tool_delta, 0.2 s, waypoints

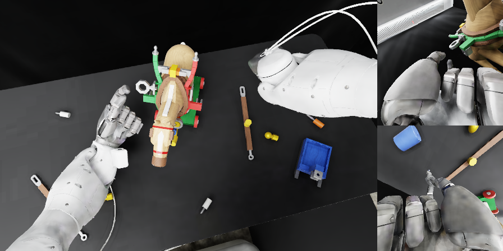R 221 644 364, 35 94 1, 8 -2 -100, 5, tips -35 -93 189, -34 -104 189, -18 -80 94, 2 -81 88, 23 -81 82. L -156 542 276, 57 -75 34, 15 50 85, 17, tips -38 86 192, -37 110 192, -17 77 97, 3 78 91, 24 78 85. Camera 727, 0 94 34, 100 0 0

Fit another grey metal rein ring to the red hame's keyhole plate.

R494511489490482518495l500500500 L500500500500500500502t500501500i500499500l500500500
